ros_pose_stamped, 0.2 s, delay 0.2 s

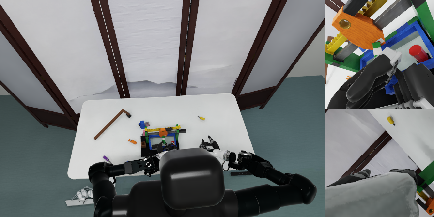R 386 -224 157, 99 4 -16, -14 70 -70, 36, tips -18 137 187, -13 184 188, -25 143 149, -46 148 144, -68 151 138. L 404 23 83, 86 28 -43, -8 -75 -65, 13, tips 45 123 188, 46 178 194, 49 130 148, 69 134 140, 89 138 129. Camera -104 41 1182, 57 -2 -82, -4 -100 -1
right_pose: {position: {x: 0.3864, y: -0.2238, z: 0.1573}, orientation: {x: -0.307, y: 0.697, z: -0.237, w: 0.603}}
right_gripper: {position: 0.0355}
right_thumb: {thumb_x: -0.0182, thumb_y: 0.1365, thumb_z: 0.1868}
right_index: {index_x: -0.0132, index_y: 0.1838, index_z: 0.1885}
right_middle: {middle_x: -0.0250, middle_y: 0.1427, middle_z: 0.1491}
right_ring: {ring_x: -0.0463, ring_y: 0.1477, ring_z: 0.1436}
right_little: {little_x: -0.0677, little_y: 0.1506, little_z: 0.1381}
left_pose: {position: {x: 0.4037, y: 0.0226, z: 0.0830}, orientation: {x: -0.819, y: 0.206, z: -0.454, w: 0.284}}
left_gripper: {position: 0.0128}
left_thumb: {thumb_x: 0.0447, thumb_y: 0.1230, thumb_z: 0.1884}
left_index: {index_x: 0.0455, index_y: 0.1780, index_z: 0.1944}
left_middle: {middle_x: 0.0493, middle_y: 0.1302, middle_z: 0.1485}
left_ring: {ring_x: 0.0693, ring_y: 0.1343, ring_z: 0.1401}
left_little: {little_x: 0.0894, little_y: 0.1379, little_z: 0.1294}

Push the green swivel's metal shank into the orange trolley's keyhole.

right_pose: {position: {x: 0.3865, y: -0.2236, z: 0.1575}, orientation: {x: -0.306, y: 0.697, z: -0.237, w: 0.604}}
right_gripper: {position: 0.0397}
right_index: {index_x: -0.0132, index_y: 0.1833, index_z: 0.1885}
left_pose: {position: {x: 0.4057, y: 0.0249, z: 0.0855}, orientation: {x: -0.797, y: 0.233, z: -0.453, w: 0.324}}
left_gripper: {position: 0.0000}
left_thumb: {thumb_x: 0.0447, thumb_y: 0.1229, thumb_z: 0.1884}
left_index: {index_x: 0.0455, index_y: 0.1776, index_z: 0.1944}
left_middle: {middle_x: 0.0493, middle_y: 0.1302, middle_z: 0.1484}
